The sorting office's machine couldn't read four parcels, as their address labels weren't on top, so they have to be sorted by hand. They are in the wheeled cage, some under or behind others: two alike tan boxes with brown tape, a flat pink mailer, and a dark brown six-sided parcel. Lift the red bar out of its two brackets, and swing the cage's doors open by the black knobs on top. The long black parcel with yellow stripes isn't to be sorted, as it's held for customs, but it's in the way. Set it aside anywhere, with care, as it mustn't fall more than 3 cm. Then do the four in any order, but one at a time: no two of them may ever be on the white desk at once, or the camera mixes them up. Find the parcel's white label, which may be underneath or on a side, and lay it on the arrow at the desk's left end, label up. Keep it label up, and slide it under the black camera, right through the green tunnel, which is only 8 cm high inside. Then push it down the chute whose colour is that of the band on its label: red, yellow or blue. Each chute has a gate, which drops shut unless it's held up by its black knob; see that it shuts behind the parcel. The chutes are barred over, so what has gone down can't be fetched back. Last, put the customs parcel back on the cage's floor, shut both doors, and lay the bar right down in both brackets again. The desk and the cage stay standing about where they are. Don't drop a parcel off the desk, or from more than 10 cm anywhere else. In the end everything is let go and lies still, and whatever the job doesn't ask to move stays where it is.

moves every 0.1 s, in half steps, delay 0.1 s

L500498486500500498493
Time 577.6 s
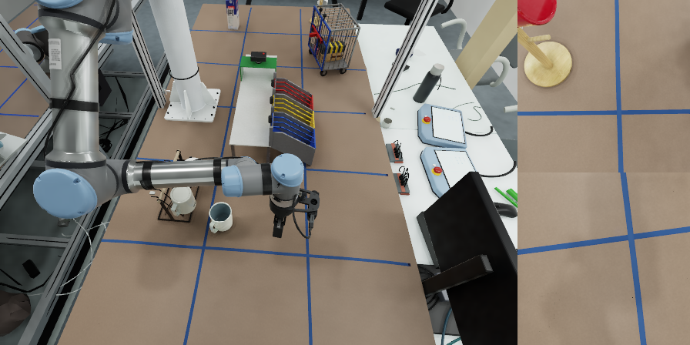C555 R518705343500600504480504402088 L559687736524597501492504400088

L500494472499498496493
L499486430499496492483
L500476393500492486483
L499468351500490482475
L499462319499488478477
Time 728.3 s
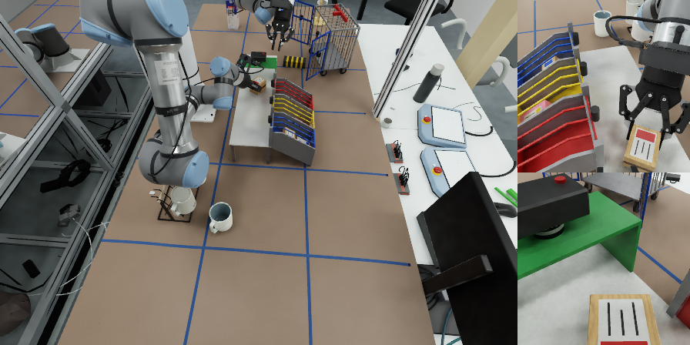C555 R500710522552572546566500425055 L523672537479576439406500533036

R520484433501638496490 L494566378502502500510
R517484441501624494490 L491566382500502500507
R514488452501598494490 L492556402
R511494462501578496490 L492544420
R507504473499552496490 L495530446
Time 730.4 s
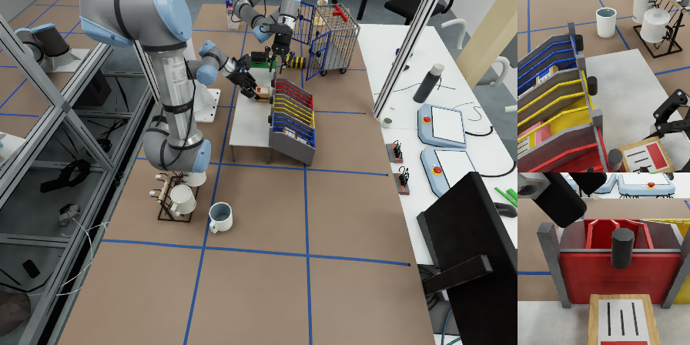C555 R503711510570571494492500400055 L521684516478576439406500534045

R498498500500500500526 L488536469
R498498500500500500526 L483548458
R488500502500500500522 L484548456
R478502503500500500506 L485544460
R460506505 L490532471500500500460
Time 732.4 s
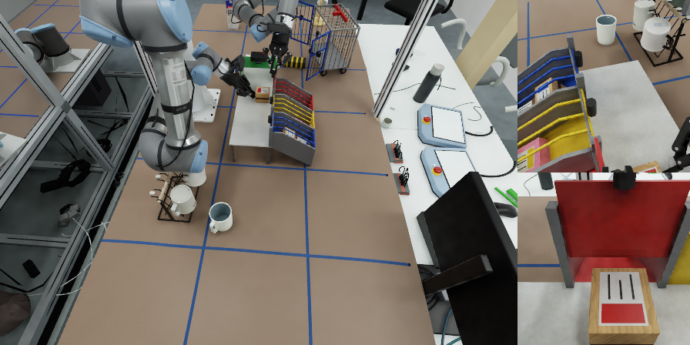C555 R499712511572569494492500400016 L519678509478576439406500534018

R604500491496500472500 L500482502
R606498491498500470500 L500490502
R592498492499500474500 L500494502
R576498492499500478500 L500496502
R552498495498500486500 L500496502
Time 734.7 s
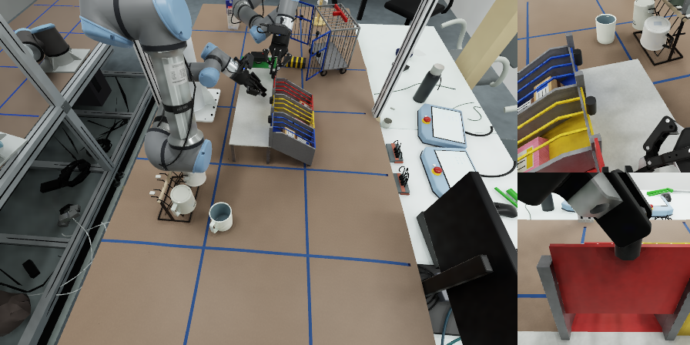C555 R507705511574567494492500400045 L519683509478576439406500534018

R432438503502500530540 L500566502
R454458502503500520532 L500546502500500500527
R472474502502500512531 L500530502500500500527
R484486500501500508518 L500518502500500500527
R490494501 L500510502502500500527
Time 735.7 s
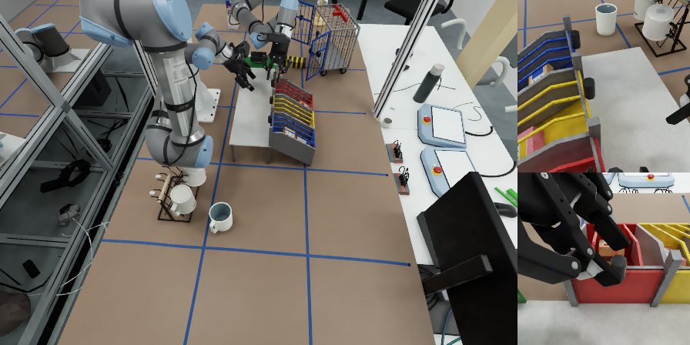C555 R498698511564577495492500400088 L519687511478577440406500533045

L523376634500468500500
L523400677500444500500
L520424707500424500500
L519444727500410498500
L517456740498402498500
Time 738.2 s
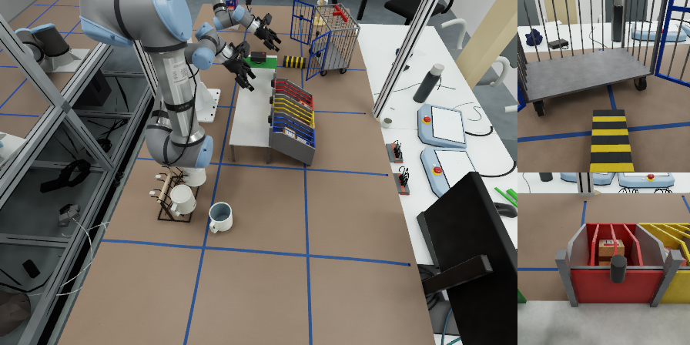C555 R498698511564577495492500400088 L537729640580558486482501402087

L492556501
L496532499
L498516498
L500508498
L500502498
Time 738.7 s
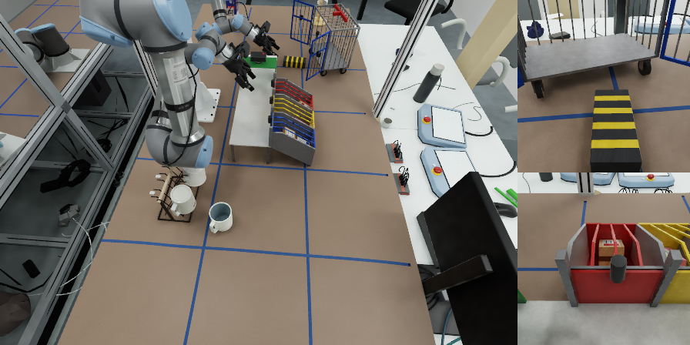C555 R498698511564577495492500400088 L536736641581558486483501401087

hold
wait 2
L512506496
L522514495
L543530490
L563544490
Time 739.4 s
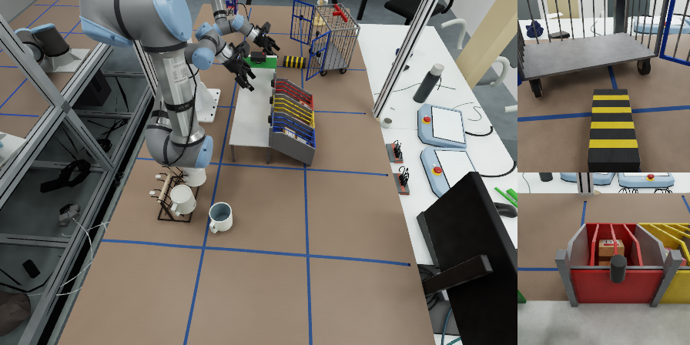C555 R498698511564577495492500400088 L537738640581557486483500401087

L575552486
L583558487
L573550489
L561542490
L540526495500502500460
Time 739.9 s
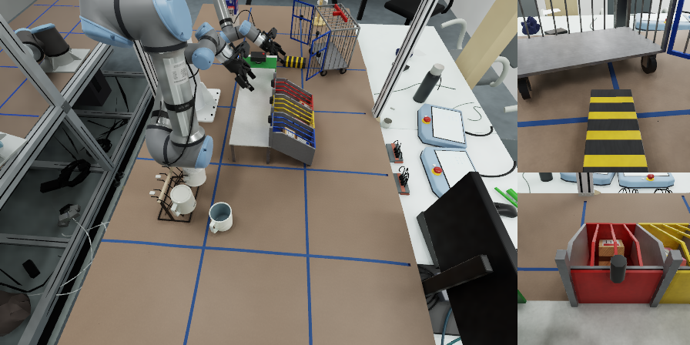C555 R498698511564577495492500400088 L548745638581557486483500401087

L524516497500502500460
L512508500500502500460
L506502501
L502500502500500500460
L502500502500500500460
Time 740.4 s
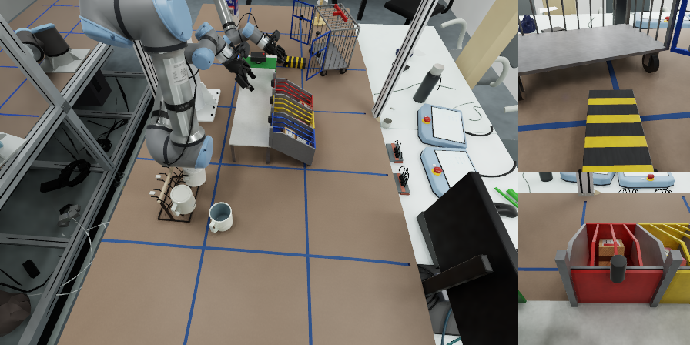C555 R498698511564577495492500400088 L550747637581557485482500402061

L500484502500500500460
L500468502500500500460
L500420502
L500380502
L537362505500490500490
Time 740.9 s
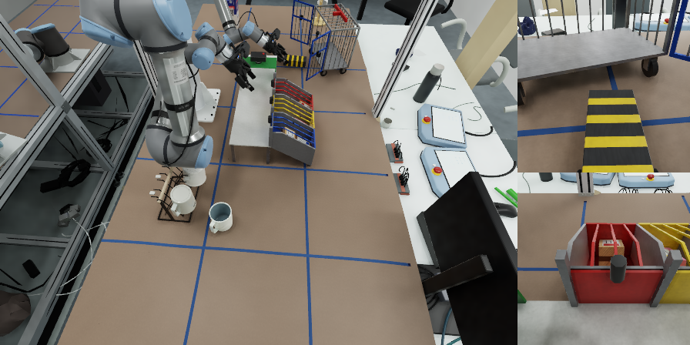C555 R498698511564577495492500400088 L551742637581557485482500402061

L572358509500482500490
L627396516500470500490
L670434521500460500490
L694466520500454500490
L704486522500450500490
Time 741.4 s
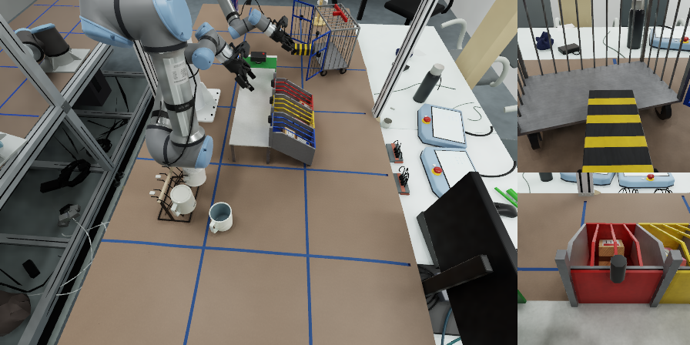C555 R498698511564577495492500400088 L567726639582557496495500400061

L686498523500456500490
L664502519500462500490
L635510517500472500490
L611514516500482500490
L586518513500490500490
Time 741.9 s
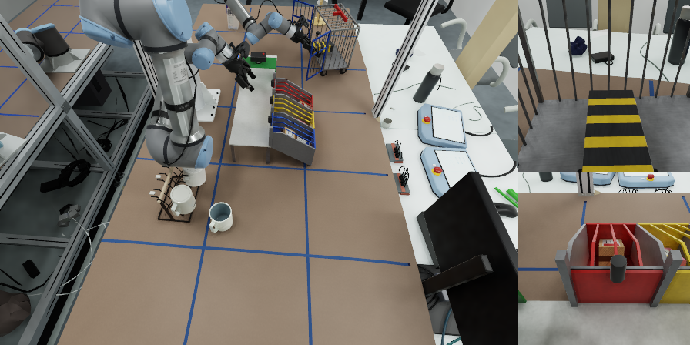C555 R498698511564577495492500400088 L592727642581557512515500401061

L568518511
L545512508
L527508505
L515504504
L506502501
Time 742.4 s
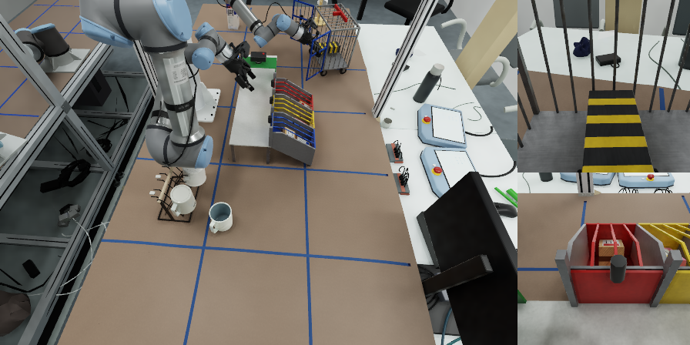C555 R498698511564577495492500400088 L600729643581558514517500401061

hold
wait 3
L500506500
L500512500
L498516500
L498520498
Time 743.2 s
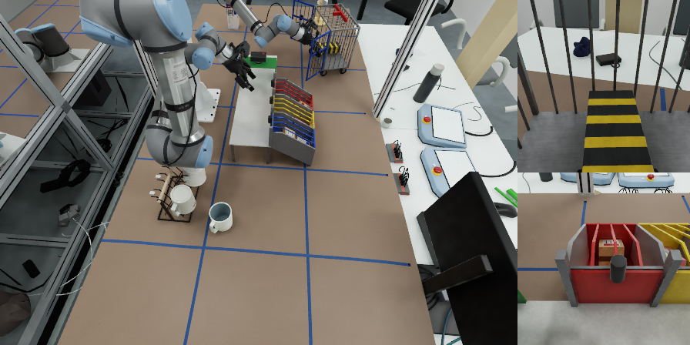C555 R498698511564577495492500400088 L601730643581557514517500401061

L496518497500500500526
L496514497500500500526
L498508496500500500526
L498506498500500500526
L485496494500500500523
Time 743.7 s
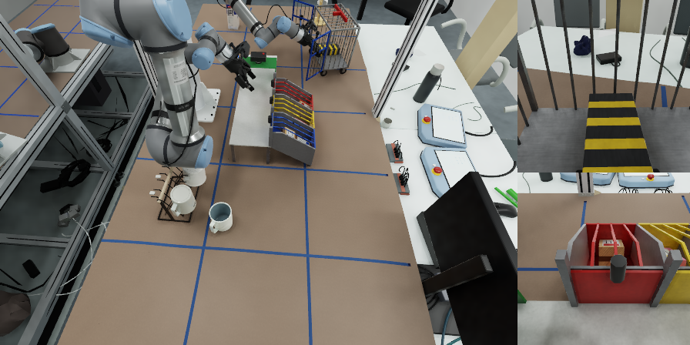C555 R498698511564577495492500400088 L601731643581557514517500402079

L472488489500500502508
L437462478
L403438468499500506500
L371410456499500508500
L350390447498500512500
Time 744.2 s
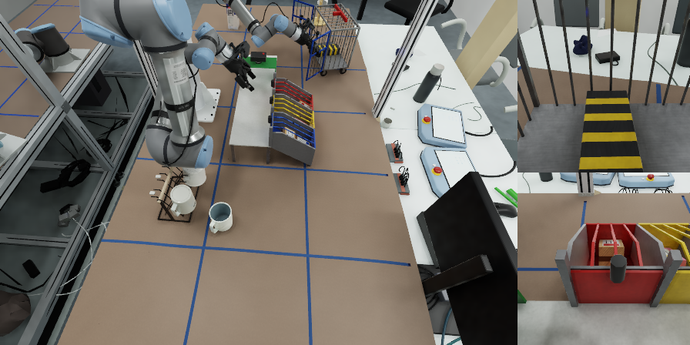C555 R498698511564577495492500400088 L593727640580558514517500402087

L349362441497500523500
L355340440494500531500
L378318441494500545500
L396302445491500554500
L413290449490500560500
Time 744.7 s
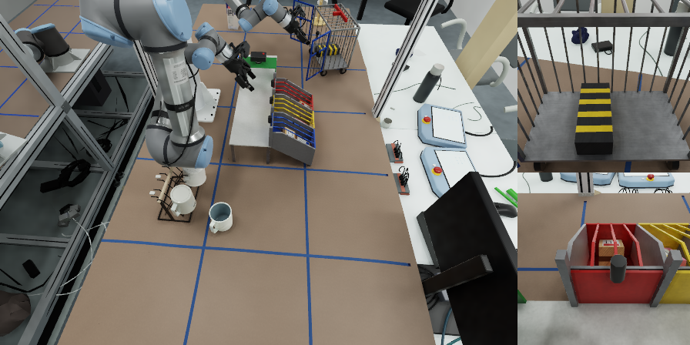C555 R498698511564577495492500400088 L572704630570570513517501402087

L423282447488500564500
L437286431487498568494
L451290416485496572494
L484330377483490571467
L516368345481484569467
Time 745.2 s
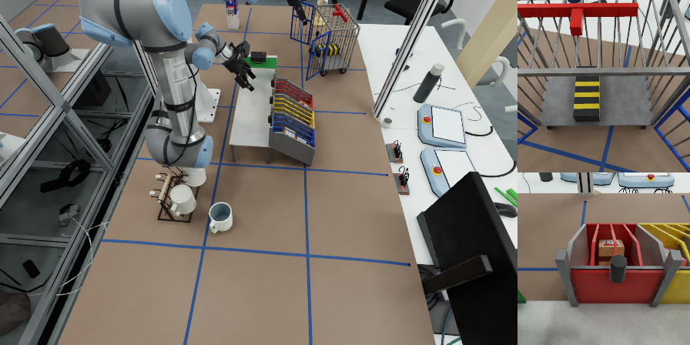C555 R498698511564577495492500400088 L564674620541591509518501402082

L546414323482480563460
L564446310483478559461
L568468324486478550474
L566480340487480544488
L553486376490484534500
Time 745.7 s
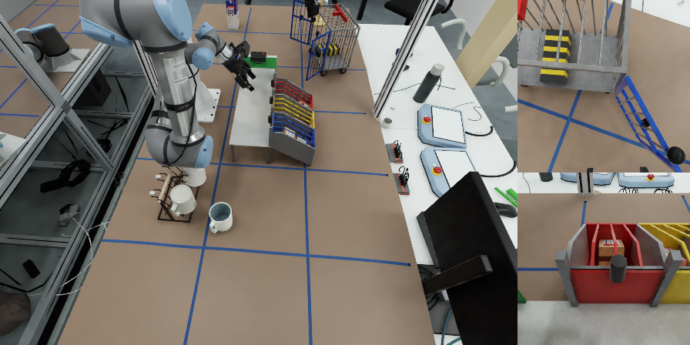C555 R498698511564577495492500400088 L571665594510599503528500404042

L541490408493488523500
L525492442496492515500
L516494468497496508500
L508496483
L503496494
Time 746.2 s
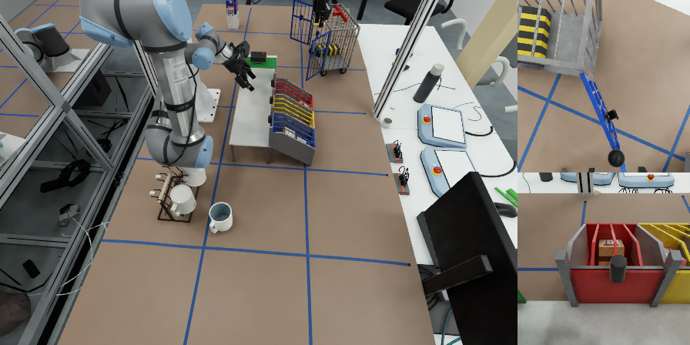C555 R498698511564577495492500400088 L576664583500600500533500406042

L502498498
hold
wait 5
L500514500
L498528500
L498552502
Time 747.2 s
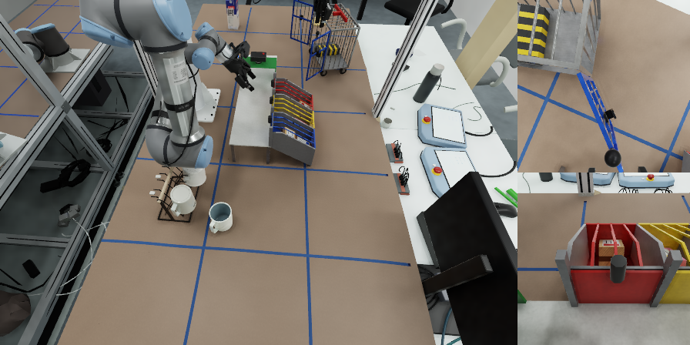C555 R498698511564577495492500400088 L577663582500600500533500406042

L496576502
L495576505500502500488
L493568507500502500488
L491548511500504500484
L488532516502506500484
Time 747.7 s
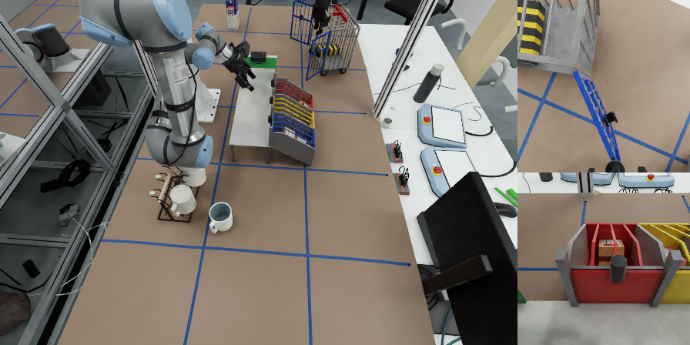C555 R498698511564577495492500400088 L576672583500600500532499405033

L478520533502522500493
L466512549502538500500
L460508580500558500500
L457506604500572502500
L470504625500582500500
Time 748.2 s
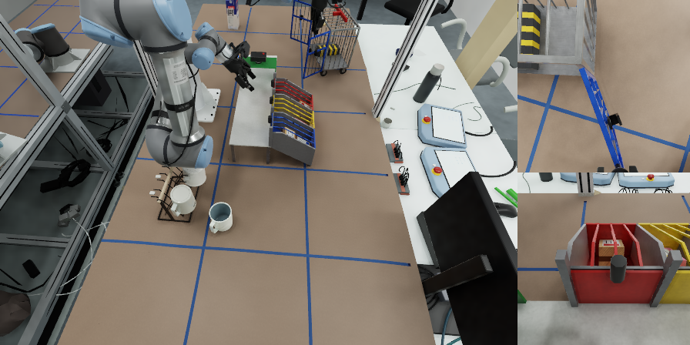C555 R498698511564577495492500400088 L572675590500600500515500401026

L482502639500588500500
L504502643500590500500
L522502644500590500500
L545502633500588500500
L562500623500586500500
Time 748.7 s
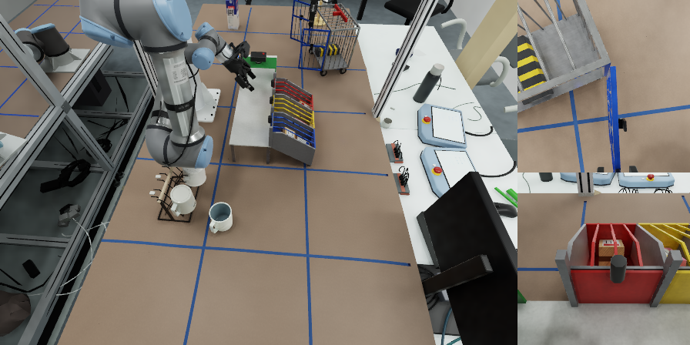C555 R498698511564577495492500400088 L572675610500600500469500405026

L568502602500576500500
L569502584500566500500
L567502564500556500500
L565502550500550500500
L561502539500544500500
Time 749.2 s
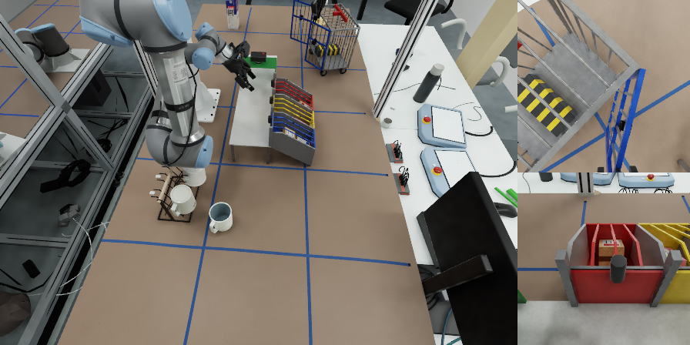C555 R498698511564577495492500400088 L582675624500600500437500422026

L560500529500540500500
L551500522500530500500
L542502515500522500500
L534502510500514500500
L529502506500508500500
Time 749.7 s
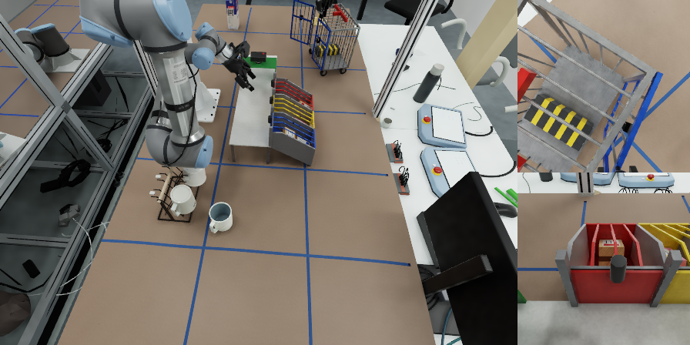C555 R498698511564577495492500400088 L590675627500600500425500434026

L525500505
L523500505
L512496502500502500516
L504492501500500500516
L498480500500500500516
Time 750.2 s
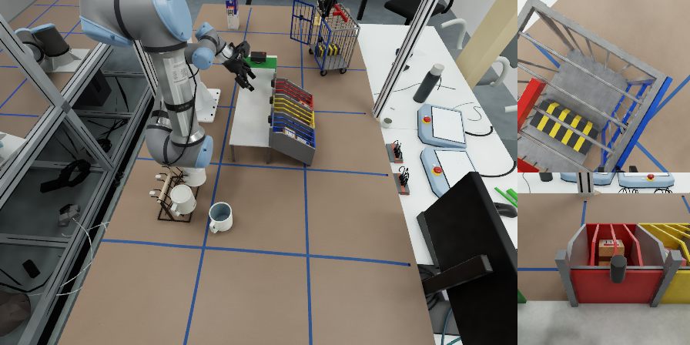C555 R498698511564577495492500400088 L593675628500600500424499435026

L494468501502500500516
L485438510500496500505
L481412523500492500500
L459424572500474500500
L438442617500460500500
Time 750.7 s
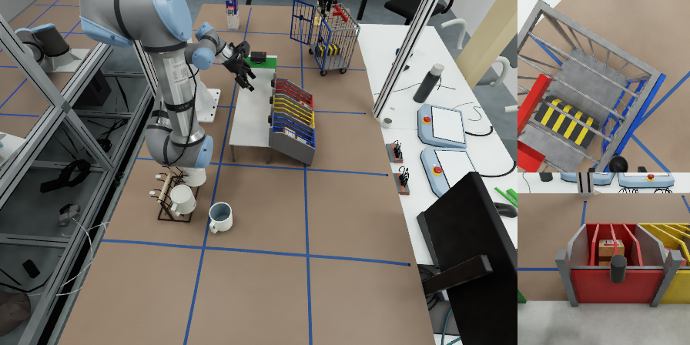C555 R498698511564577495492500400088 L591667630500600500426500433042

L421468655500446500500
L408486683500436500500
L402496696500432500500
L399500700500430500500
L400502698500432500500
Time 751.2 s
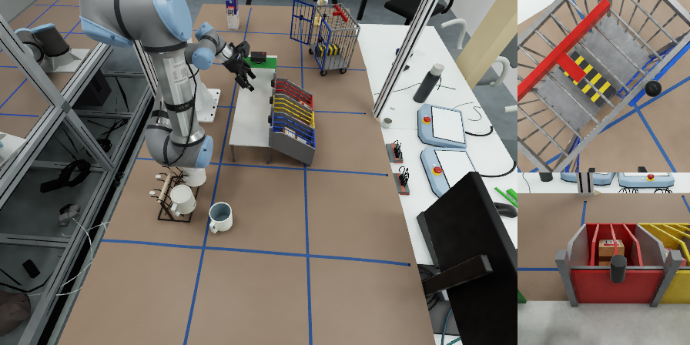C555 R498698511564577495492500400088 L579663655500600500449500414042

L402504692500434500500
L414504666500442500500
L427504640500450500500
L442502610500460500500
L453502589500468500500
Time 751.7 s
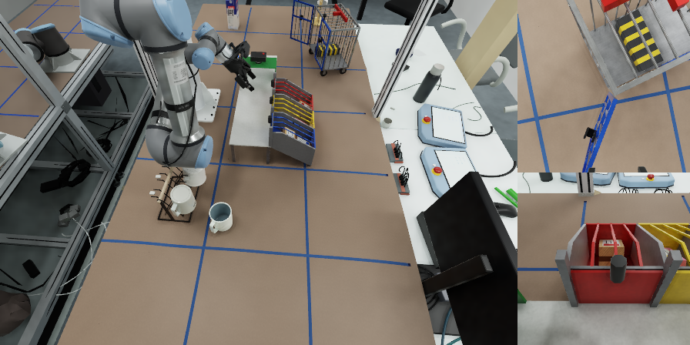C555 R498698511564577495492500400088 L566663681500600500477500403042

L467502561500480500500
L479502539500488500500
L489502522500494500500
L493502511
L497502504
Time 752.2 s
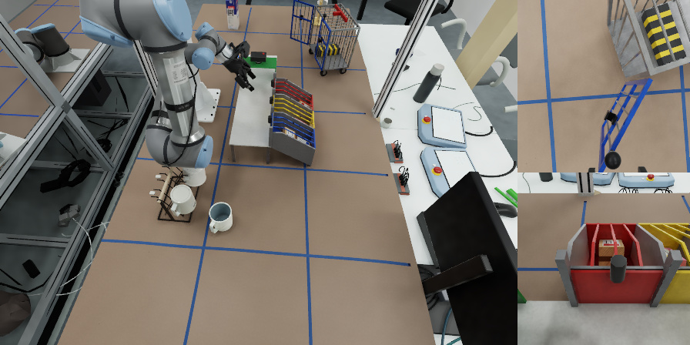C555 R498698511564577495492500400088 L563663688500600500486500401042

hold
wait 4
L500516498
L500532498
L500556498
L498576498500498502500
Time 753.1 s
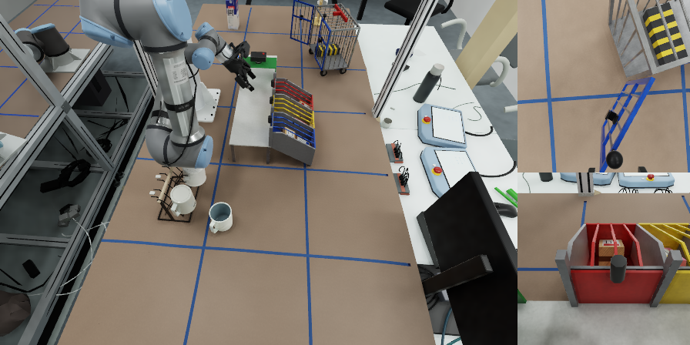C555 R498698511564577495492500400088 L562665688501600500486500401042

L498572496500498502485
L495562495500498502485
L491542489500494500484
L488526483500490500490
L479514458500470500495
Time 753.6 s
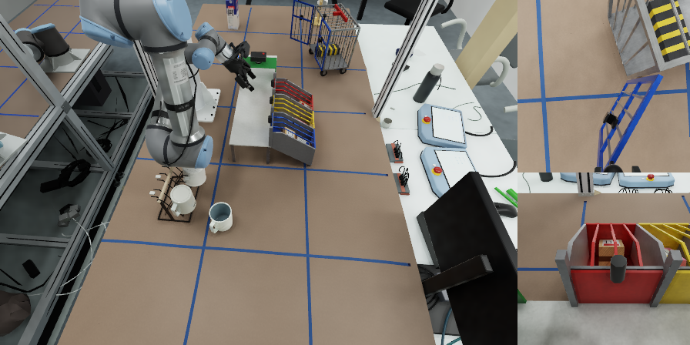C555 R498698511564577495492500400088 L562674687500600500487500401027

L467506434502450500500
L469504401500432500500
L470502379500420500500
L489502364500412500500
L508500354500408500500
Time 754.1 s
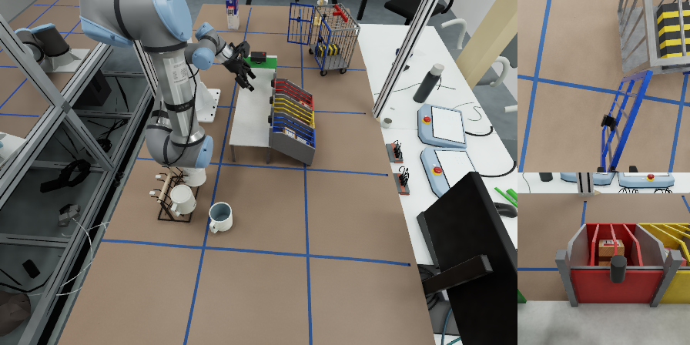C555 R498698511564577495492500400088 L558675674500600500518500402026

L534500355500406500500
L554500358500404500500
L579500373500404502500
L598500385500404502500
L603500408500414502500
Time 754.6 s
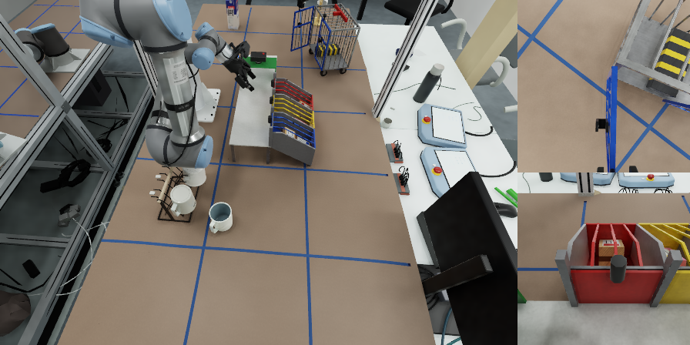C555 R498698511564577495492500400088 L565675654500600500563500422026

L604500428500422500500
L594500450502434500500
L588500467502442500500
L580500480500450500500
L575500488500454500500
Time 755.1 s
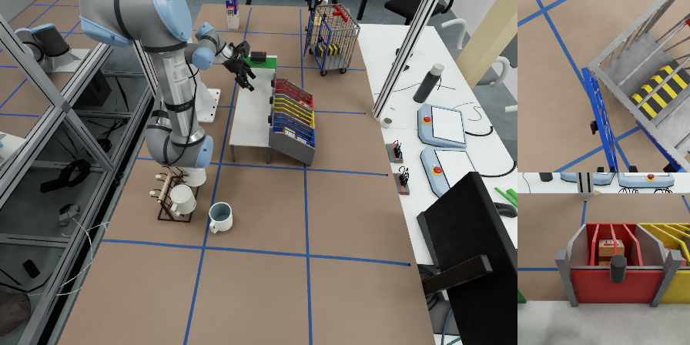C555 R498698511564577495492500400088 L579675645500600500587500451026

L564498496500466500500
L552498499500474500500
L542498501500484500500
L534498502500490500500
L529498502
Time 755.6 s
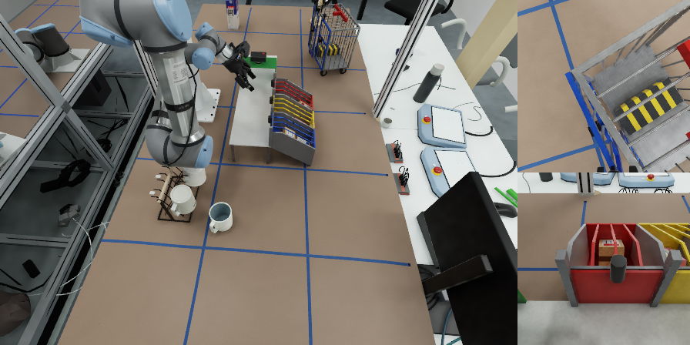C555 R498698511564577495492500400088 L587675644500600500593500464026

L527498503
L516494502500498500516
L506490501500500500516
L500478500500500500516
L496468499500500500516
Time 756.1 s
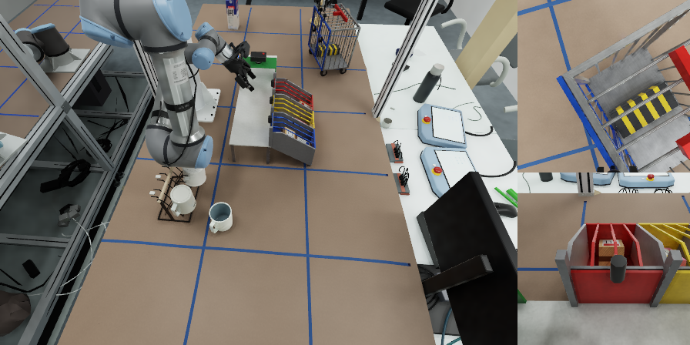C555 R498698511564577495492500400088 L590675645499600500594501465037

L498438498503506496500
L499410496505512493500
L518420496519542475494
L536440495533570459494
L550464496544594446489
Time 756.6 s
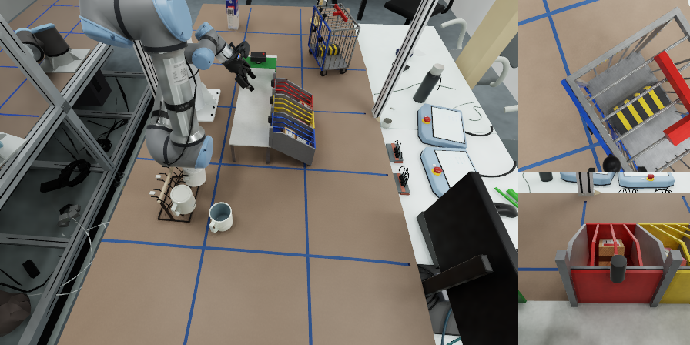C555 R498698511564577495492500400088 L590665645505600504590497456042

L560484492553610439489
L561496492554614437494
L563498490554614437495
L555498489547600444500
L547498490540586451500
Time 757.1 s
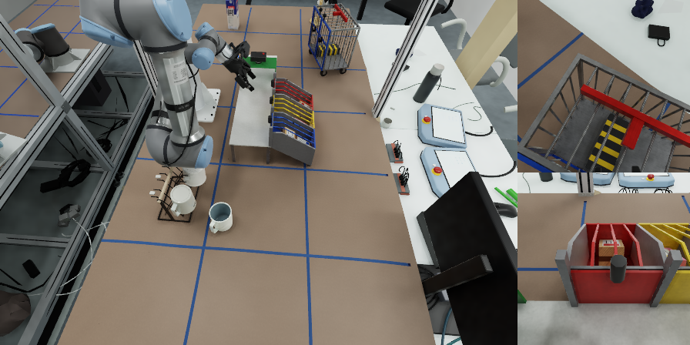C555 R498698511564577495492500400088 L600664644543589516549492413031

L535498491531566462500
L527500492524552469500
L518500496518534480500
L510500497510522487500
L506500499507512493500
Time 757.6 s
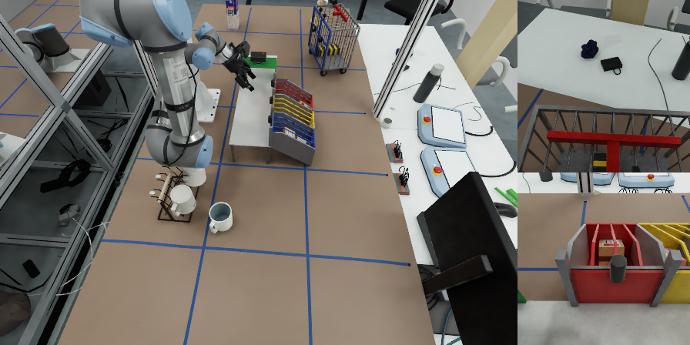C555 R498698511564577495492500400088 L604664643562578512520499402031

L502500500503506496500
hold
hold
hold
hold
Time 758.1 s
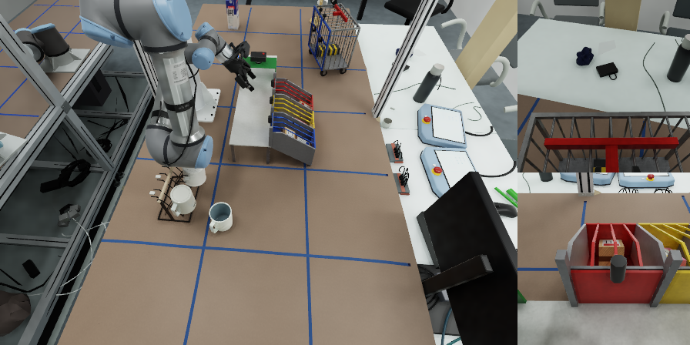C555 R498698511564577495492500400088 L604664643564576511517500401031

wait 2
L506512501
L512522502
L523542505
L533560508
L539570509
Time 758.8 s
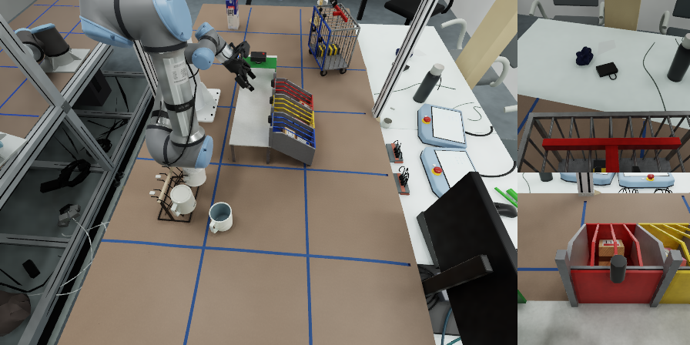C555 R498698511564577495492500400088 L606667643564576511517500401031

L543576509
L537566505
L531556504
L521538503500500500469
L514522500500500500469
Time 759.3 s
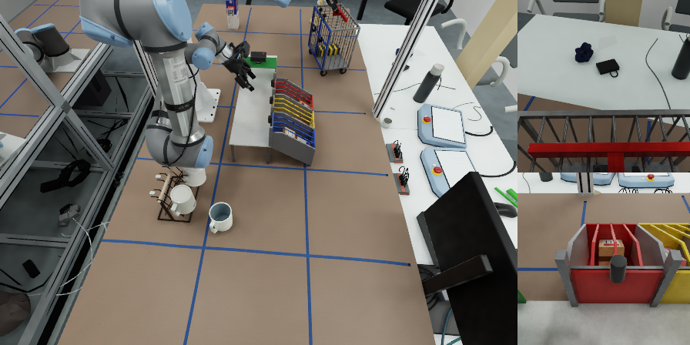C555 R498698511564577495492500400088 L611677644564576511517500401031

L508510499500500500469
L504504499
L502500498500500500481
L502500498500500502483
L500484498500500502483
